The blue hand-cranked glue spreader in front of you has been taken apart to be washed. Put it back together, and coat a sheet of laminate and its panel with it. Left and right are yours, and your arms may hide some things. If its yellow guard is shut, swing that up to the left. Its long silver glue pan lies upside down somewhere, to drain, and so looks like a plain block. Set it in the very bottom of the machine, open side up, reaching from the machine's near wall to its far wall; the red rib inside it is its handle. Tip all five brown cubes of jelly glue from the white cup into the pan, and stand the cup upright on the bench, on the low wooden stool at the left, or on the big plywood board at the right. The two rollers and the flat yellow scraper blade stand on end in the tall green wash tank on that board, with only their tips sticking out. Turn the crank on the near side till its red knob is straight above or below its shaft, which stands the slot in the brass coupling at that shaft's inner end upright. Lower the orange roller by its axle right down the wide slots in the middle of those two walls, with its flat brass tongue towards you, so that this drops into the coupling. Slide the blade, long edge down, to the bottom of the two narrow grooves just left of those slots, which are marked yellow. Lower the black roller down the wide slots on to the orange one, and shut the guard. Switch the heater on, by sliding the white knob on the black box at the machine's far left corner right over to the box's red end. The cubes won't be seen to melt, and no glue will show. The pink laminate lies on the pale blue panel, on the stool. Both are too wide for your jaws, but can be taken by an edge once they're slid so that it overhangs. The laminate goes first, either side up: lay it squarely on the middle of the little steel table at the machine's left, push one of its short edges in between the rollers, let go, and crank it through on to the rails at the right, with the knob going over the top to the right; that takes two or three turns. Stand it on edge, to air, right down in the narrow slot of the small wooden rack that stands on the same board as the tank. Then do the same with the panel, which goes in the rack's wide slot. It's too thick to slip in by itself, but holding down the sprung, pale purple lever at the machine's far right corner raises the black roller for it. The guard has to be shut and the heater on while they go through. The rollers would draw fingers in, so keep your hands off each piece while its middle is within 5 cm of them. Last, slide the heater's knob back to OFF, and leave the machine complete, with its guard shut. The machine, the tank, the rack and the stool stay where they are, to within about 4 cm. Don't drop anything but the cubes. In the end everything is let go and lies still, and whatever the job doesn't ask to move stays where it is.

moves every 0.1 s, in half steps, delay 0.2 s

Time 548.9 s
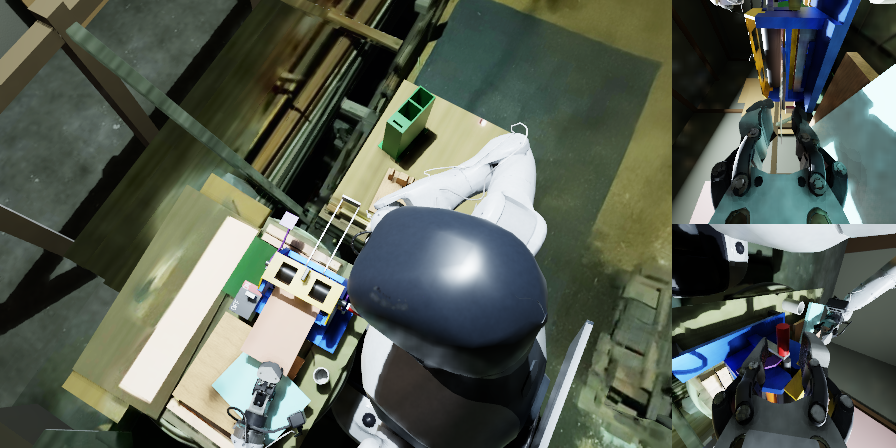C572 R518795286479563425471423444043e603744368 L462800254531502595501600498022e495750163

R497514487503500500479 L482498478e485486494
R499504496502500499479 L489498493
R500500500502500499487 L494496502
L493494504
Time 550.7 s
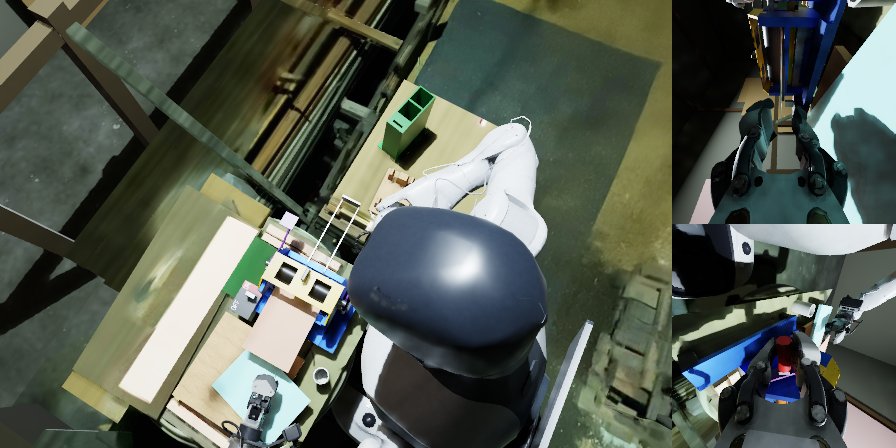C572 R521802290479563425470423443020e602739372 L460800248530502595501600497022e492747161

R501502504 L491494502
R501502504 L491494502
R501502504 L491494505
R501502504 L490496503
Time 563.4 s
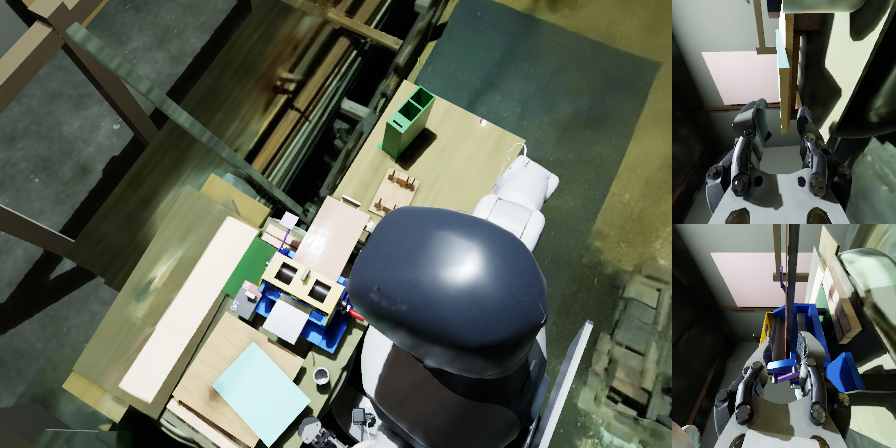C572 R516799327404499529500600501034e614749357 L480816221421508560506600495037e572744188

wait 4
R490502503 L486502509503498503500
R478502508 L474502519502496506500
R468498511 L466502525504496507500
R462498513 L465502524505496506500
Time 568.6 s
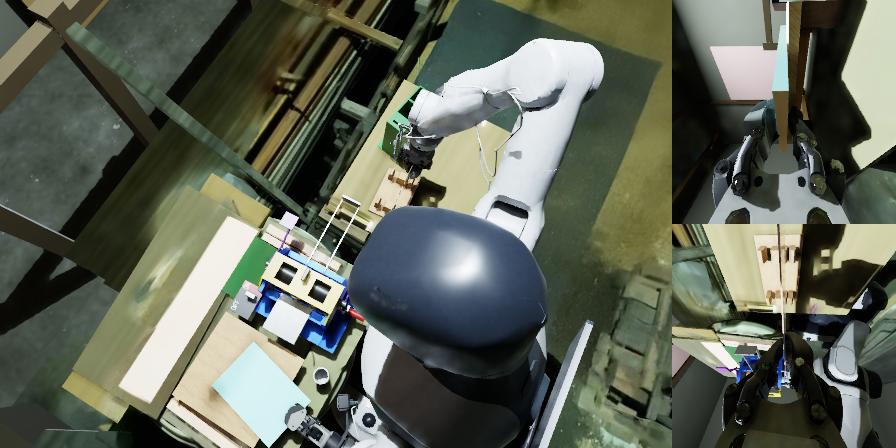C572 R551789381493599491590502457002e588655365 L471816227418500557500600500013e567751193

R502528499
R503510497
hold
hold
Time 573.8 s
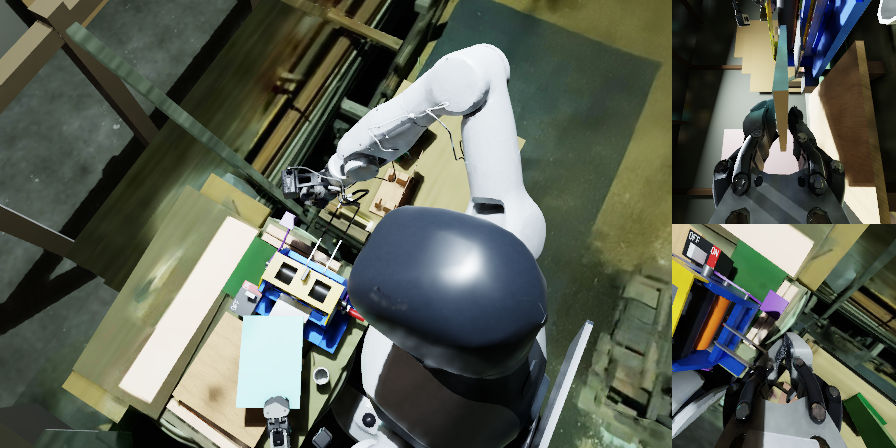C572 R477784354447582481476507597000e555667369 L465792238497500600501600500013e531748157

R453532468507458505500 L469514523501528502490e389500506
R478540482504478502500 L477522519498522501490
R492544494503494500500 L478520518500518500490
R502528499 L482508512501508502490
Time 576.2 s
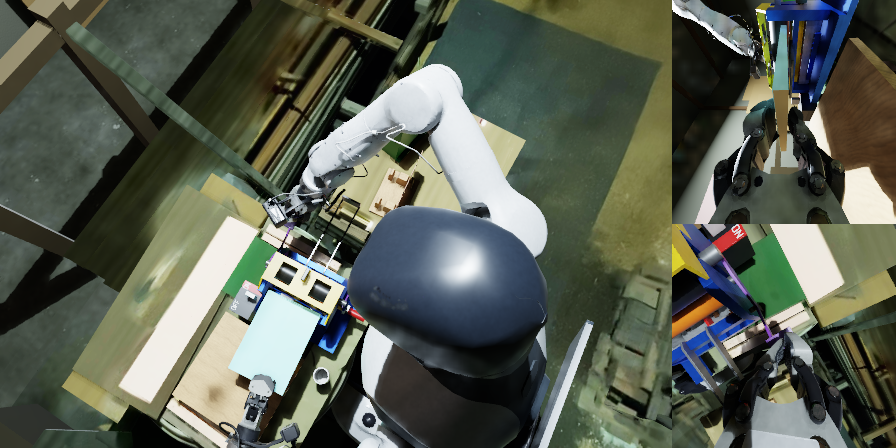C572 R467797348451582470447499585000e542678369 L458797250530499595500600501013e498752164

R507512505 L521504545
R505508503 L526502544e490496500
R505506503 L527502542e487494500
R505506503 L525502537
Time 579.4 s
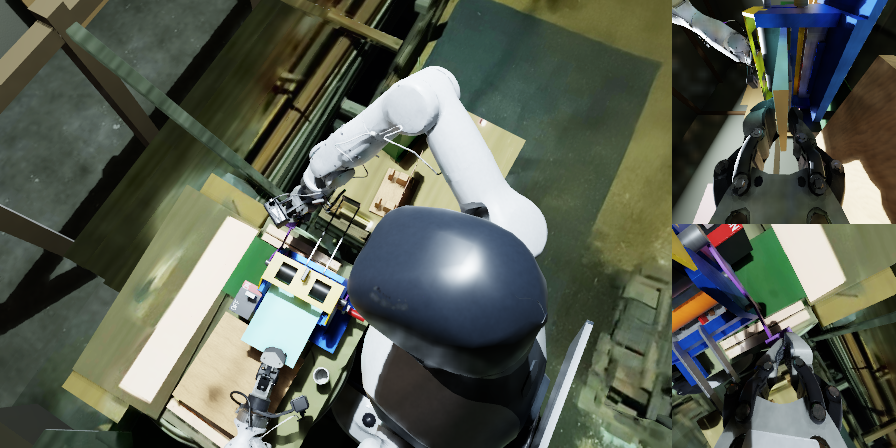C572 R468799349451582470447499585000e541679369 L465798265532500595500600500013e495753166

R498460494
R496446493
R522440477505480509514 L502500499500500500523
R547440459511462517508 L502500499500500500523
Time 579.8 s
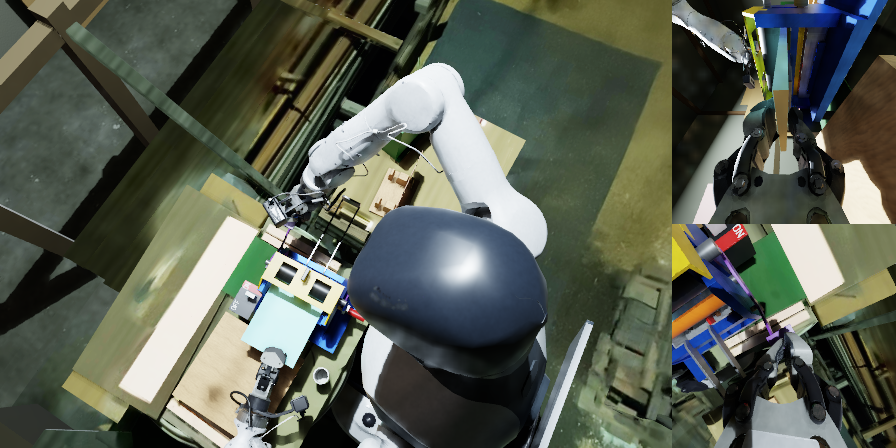C572 R468792348452582470447500585000e544675368 L465798265532500595500600500013e495753166

R575470446515450521512e555470514 L495500481500500500519
R586492437516442526505e551490521 L482496463e484482487
R598510430510440525513 L465488435e479470478
R598512430512438527509 L458484421
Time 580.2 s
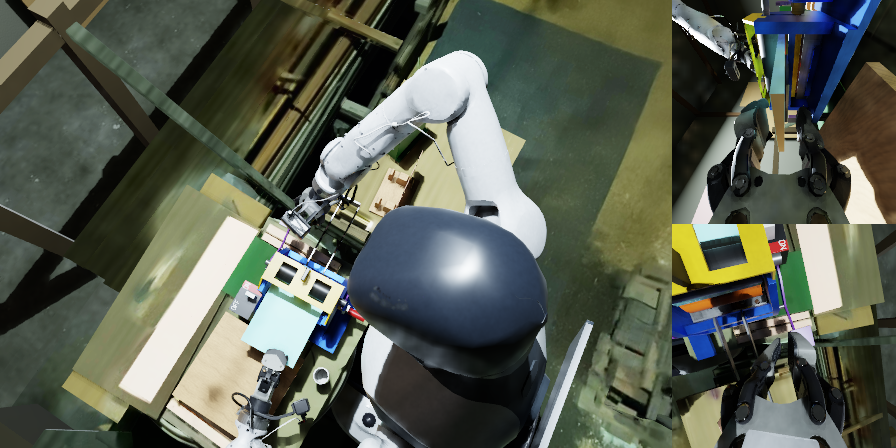C572 R481785337451578461422481559013e552669369 L465799261533500594500600500034e494751165

R603522436510438528514 L455478420
R606528436507438528510e515524519 L455474426
R610536441506438526514e509536524 L464478444
R610538441502440527510 L471484462
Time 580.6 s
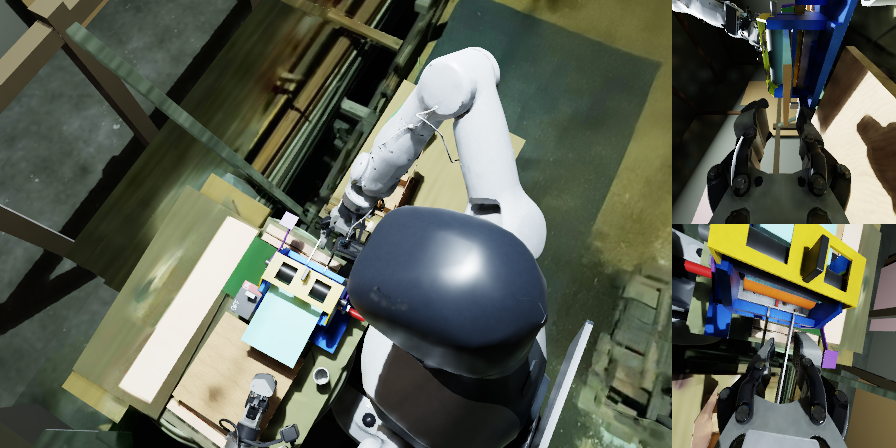C572 R500789324457572446411458515029e555670371 L458796245534500594501600500034e492746161

R608538440499440527512 L483488483e484482493
R610536435498438525507 L489490496e483484496
R604534425496440524500 L494494502
R598532414493442524500e467562507 L493492504
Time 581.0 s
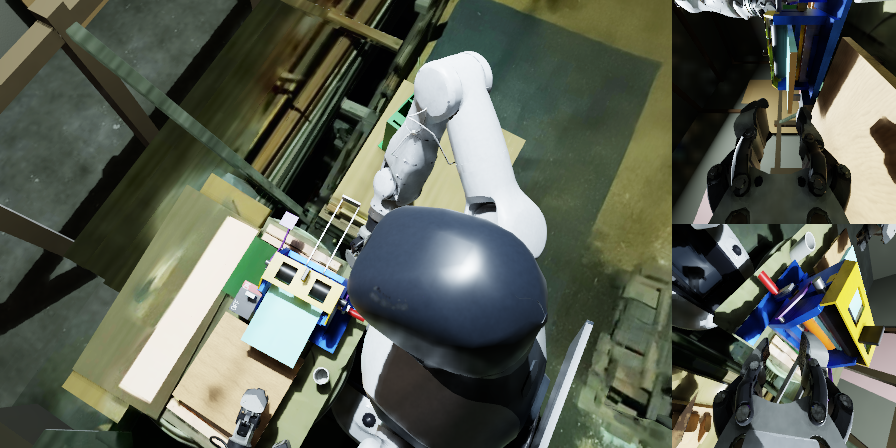C572 R521795312470564430425438475043e552679374 L456795240533501594500600499034e490743159

R550538420499452527500e464570504 L491492505
R497546430503466532500 L493492504
R455550452508478532500 L494492502
R438552466511486530500 L494494502
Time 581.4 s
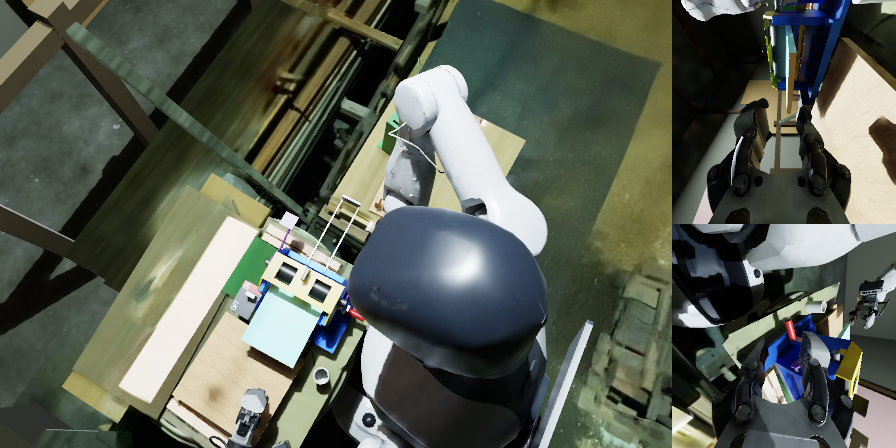C572 R531803297483561422453426452044e544690373 L456795240533501594500600499034e489742159

R445542478512492521500 L493492504e489490499
R465530482507494515500 L493492504e489490499
R484514490502496506500 L493494501
R496506498 L493494504
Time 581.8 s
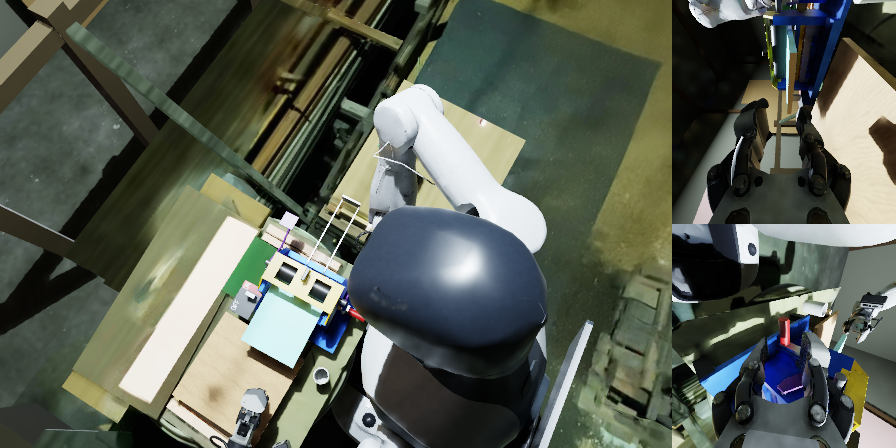C572 R520811292479563425470423444044e537698370 L456795240533501594500600499034e488742158

L493492504
L493492504
L494492502
L494492502
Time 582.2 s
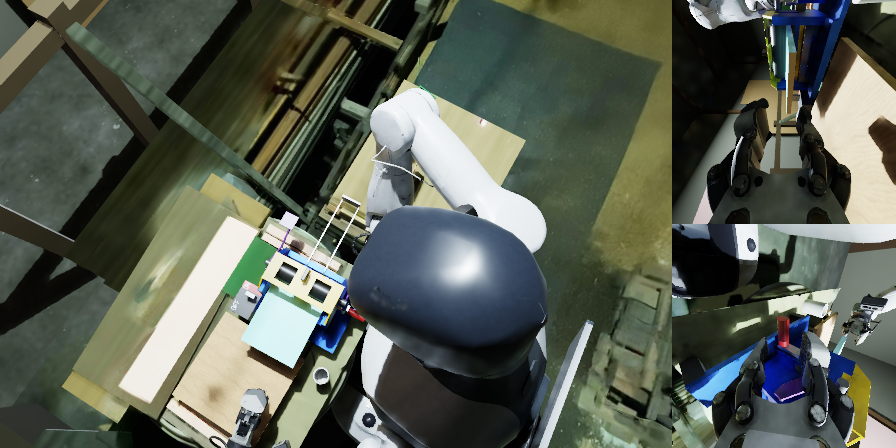C572 R520812292479563425470423443044e536699370 L455794240533501594500600499034e488741158

L493492504
L493492504
L493492504
L493492504
L493492504
L494494502
L496496501
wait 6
R498510488
R494520477
R492524468
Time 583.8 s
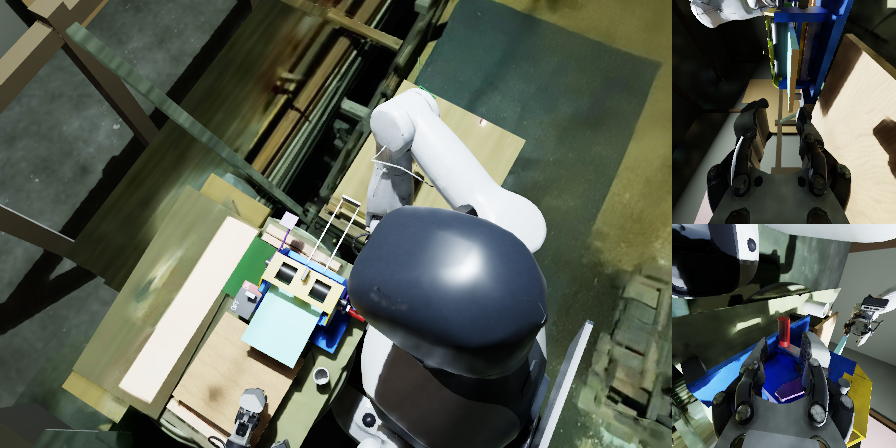C572 R520813291479564426470423443044e535700369 L455794241532500595500600500034e488741158

R489524468
R490524469e469526471
R491522471e466522468
R498512481500500500479
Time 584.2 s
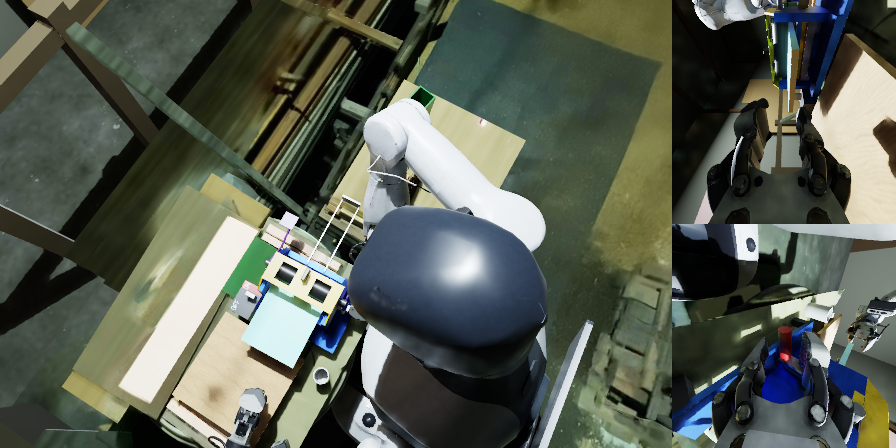C572 R518818286479563426470423443044e531705366 L455794241532500595500600500034e488741158

R499502493500500500479
R500498497498500501486
hold
hold
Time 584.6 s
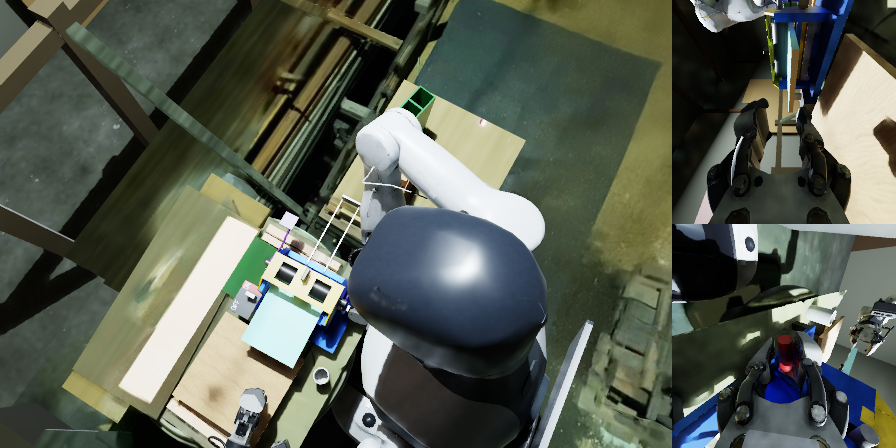C572 R518820284479564426470424443023e528707363 L455794241532500595500600500034e488741158

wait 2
R494498489
R489498480
R485488469
R480478460e469482466
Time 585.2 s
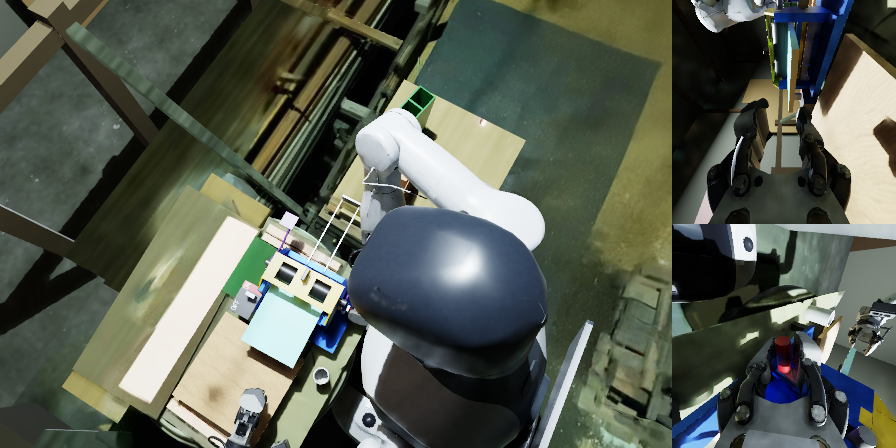C572 R517820282478563426470423443023e527707362 L455794241532500595500600500034e488741158

R481472464e468474464
R487472475
R494484489500498500488
R496490493500500500488
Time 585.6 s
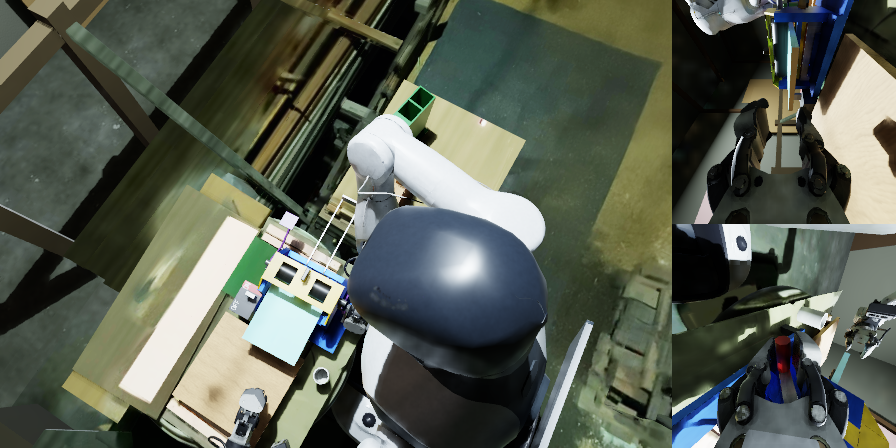C572 R514816277479564426469423443023e524705358 L455794241532500595500600500034e488741158

R498494494498500501492
R499496496498500501492
R497496497498498501492
R497496497
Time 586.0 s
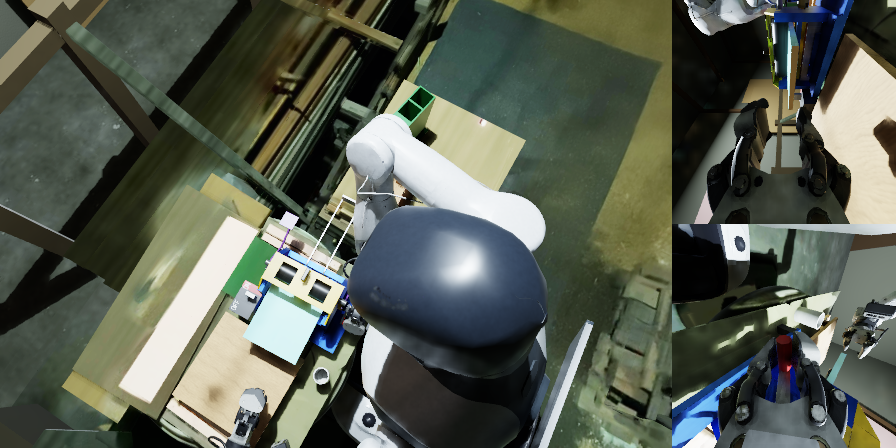C572 R514815276478564426469424443020e523704357 L455794241532500595500600500034e488741158

R499496496
R497496497
R497498497
R497496497
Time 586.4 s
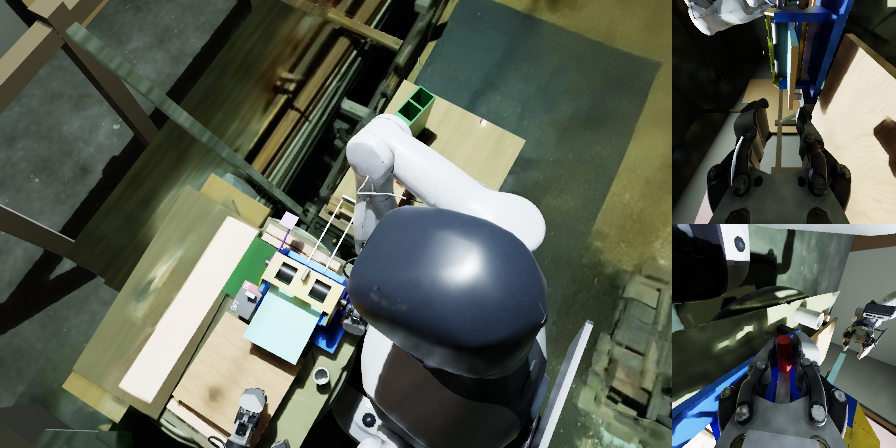C572 R514815276479563425470423444020e523704357 L455794241532500595500600500034e488741158

R497496497
R497496497
R499496496
R497496497
R499498498
R499498498
R499498498
R499498498
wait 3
R496490493
R494480487
R494462489
R495450491e495448488
R503448503e502442493
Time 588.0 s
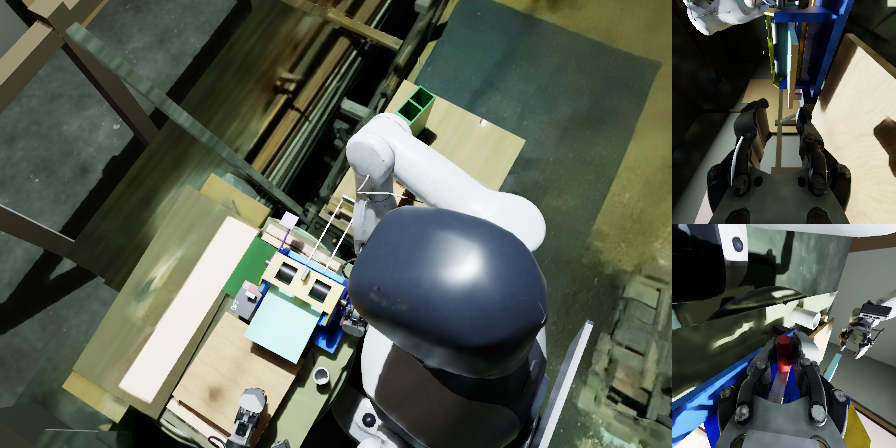C572 R513812274479563425470423444020e523700357 L455794241532500595500600500034e488741158

R507448515
R514456527
R518462534
R523476543
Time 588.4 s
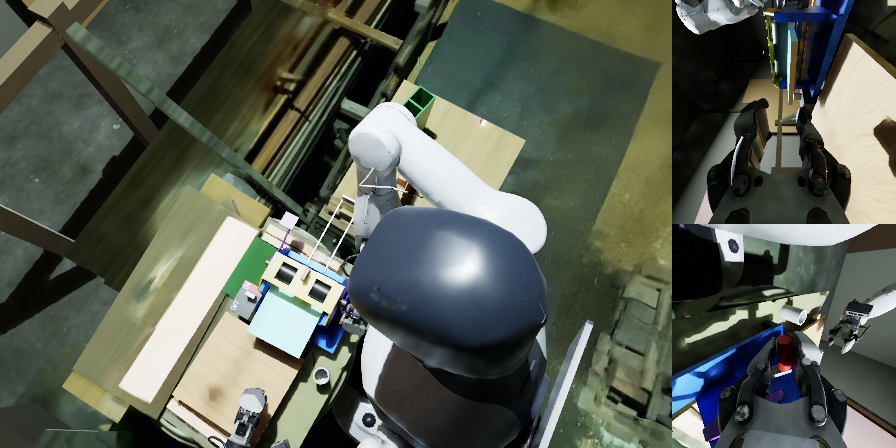C572 R514802277479563425471423443020e525691358 L455794241532500595500600500034e488741158

R525486547
R525504547
R525514547
R523530543
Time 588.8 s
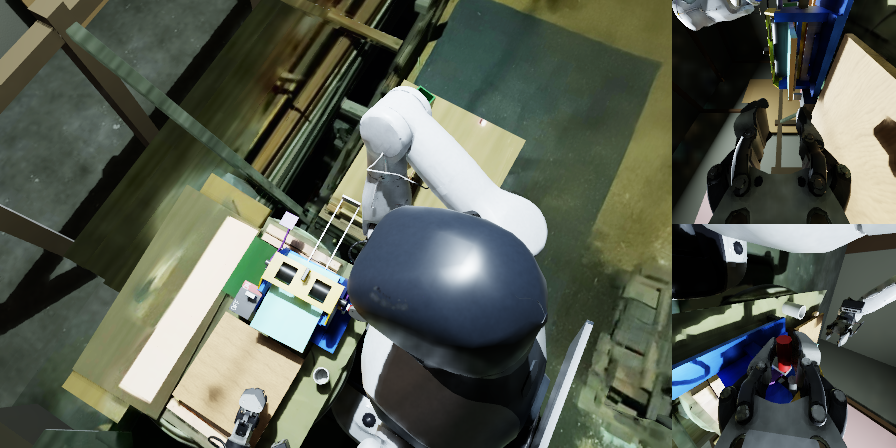C572 R518799285479563425471423444020e530686361 L455794241532500595500600500034e488741158

R520542538
R516554529
R510560518e501554514
R500556500e496558508
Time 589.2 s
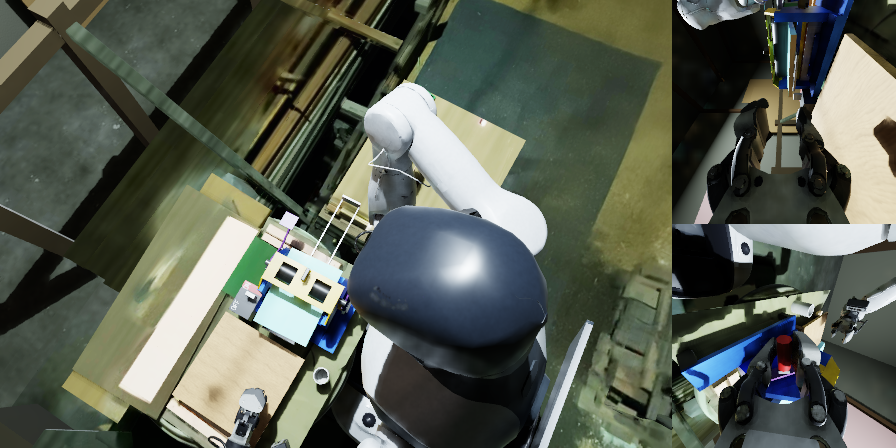C572 R522805292479563425471423443021e531691364 L455794241532500595500600500034e488741158

R494554489
R488548476
R483542467
R479528458
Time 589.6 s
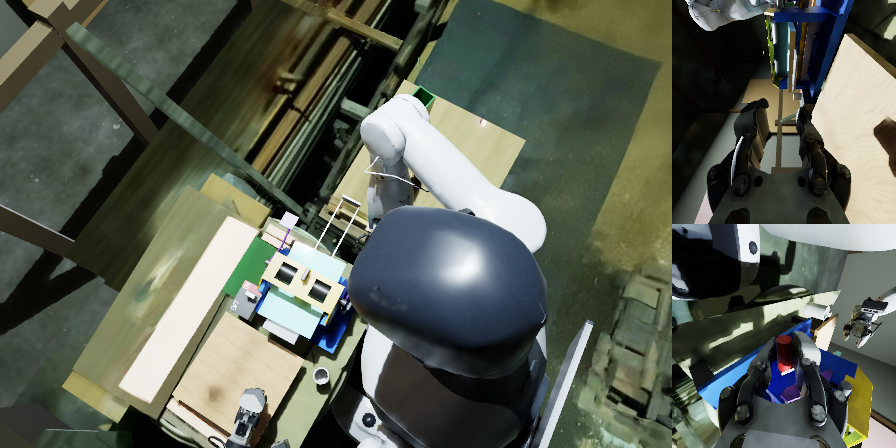C572 R521815291479563425471423443020e529700364 L455794241532500595500600500034e488741158

R476518455
R476502452
R475492451e470498463
R476476455e470480463
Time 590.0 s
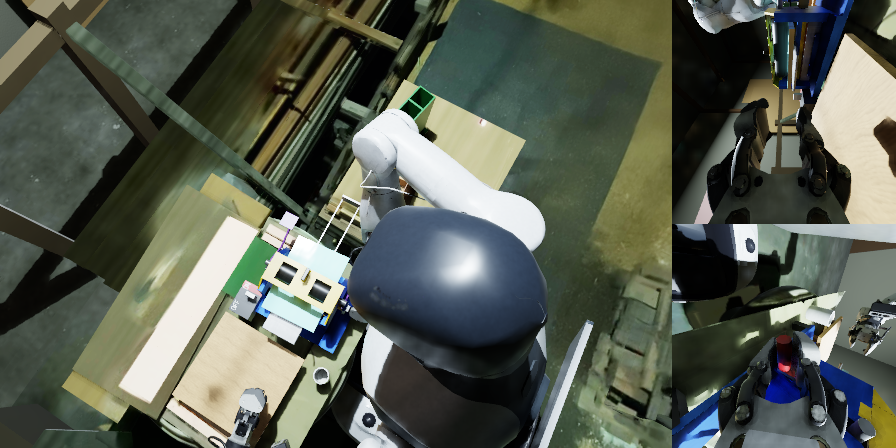C572 R517819282479563425470423443020e525705360 L455794241532500595500600500034e488741158

R481466461
R487458475
R490450482
R499446496
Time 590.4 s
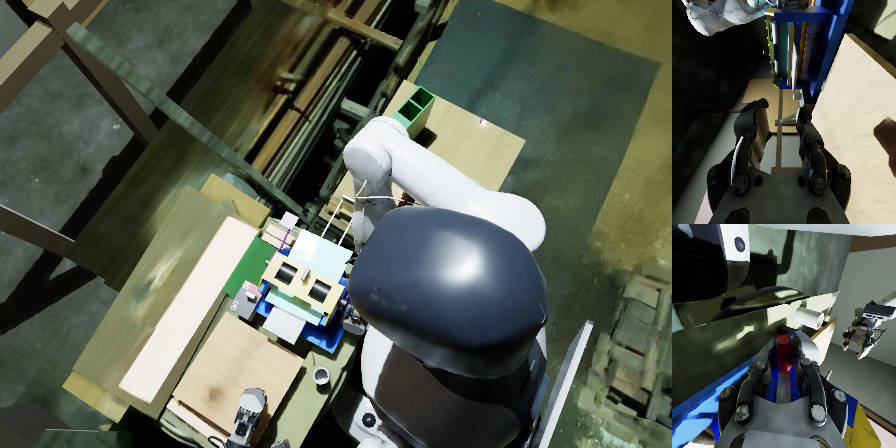C572 R513813275479563425470423444020e522701355 L455794241532500595500600500034e488741158

R502446506e506442498
R510452518e513444503
R516456529
R520468538
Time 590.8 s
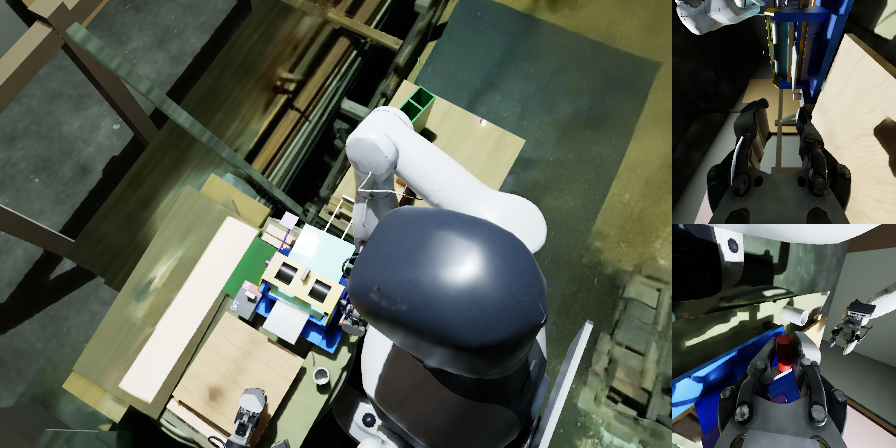C572 R513803275479563425470423443020e523692356 L455794241532500595500600500034e488741158

R523478543
R525494547
R525504549
R525520547
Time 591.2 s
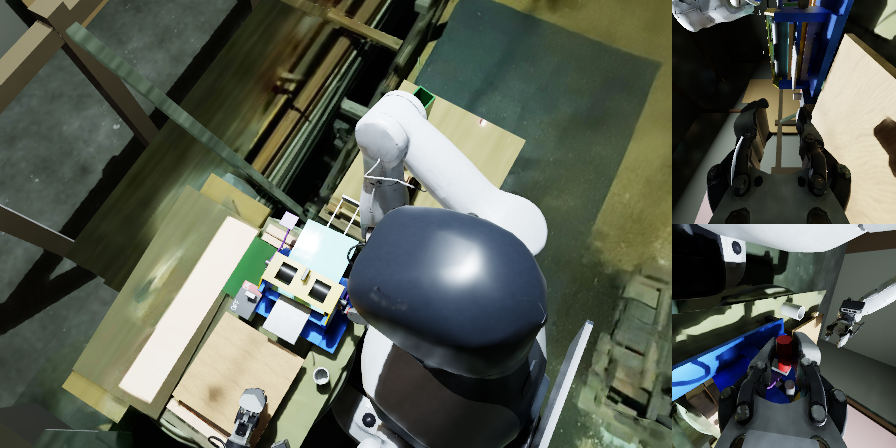C572 R518798283479563425471423444020e527686359 L455794241532500595500600500034e488741158

R523532543
R517544533
R514556527e507548521
R506558511e501558514
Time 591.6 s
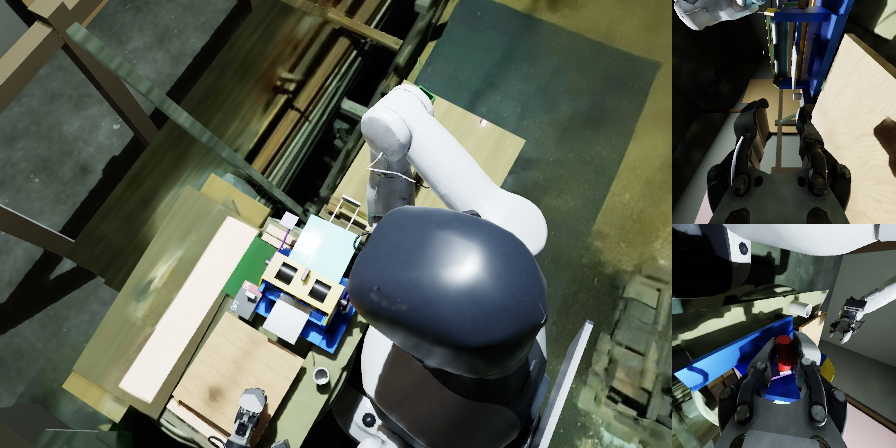C572 R522803291479562425471422444020e530689362 L455794241532500595500600500034e488741158

R499556498
R492552484
R487548475
R481536464
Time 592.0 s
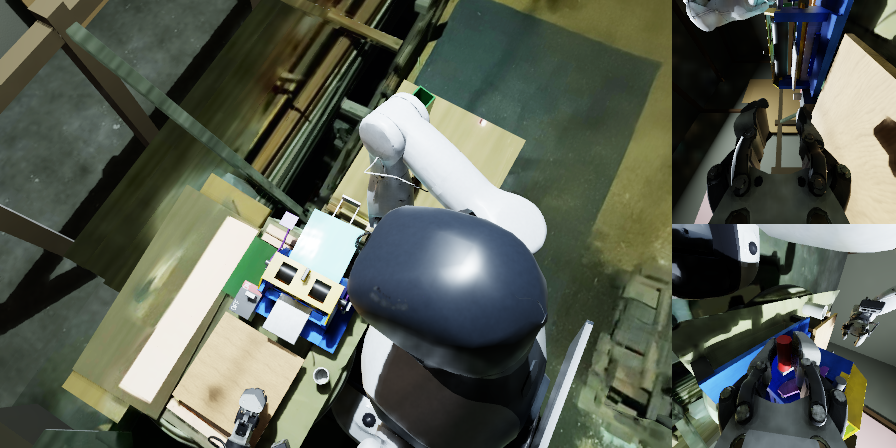C572 R522814292479563425471423443020e529698363 L455794241532500595500600500034e488741158

R477528457
R476512452
R475500451
R476486455e472490466
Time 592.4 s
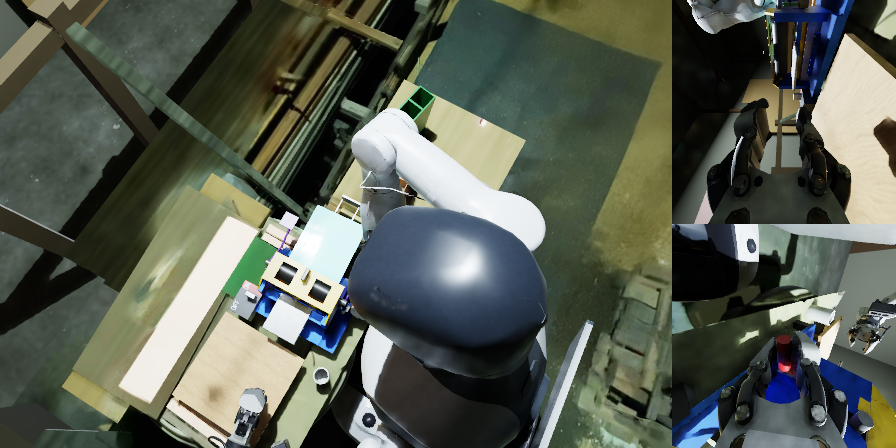C572 R518819284479563425470423443020e525705359 L455794241532500595500600500034e488741158

R477474457e474478465
R483464467
R488456476
R493450488
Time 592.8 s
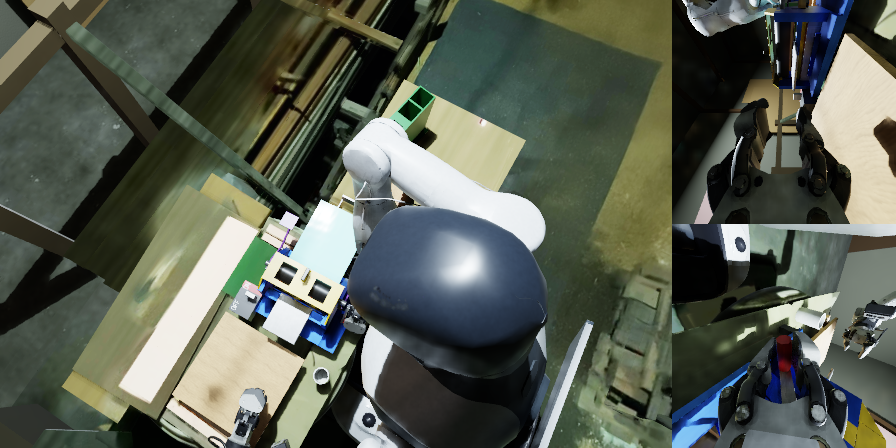C572 R514815276479563425470423444020e521702355 L455794241532500595500600500034e488741158

R497446497
R506448511
R511452520e515444506
R517460533e522450511
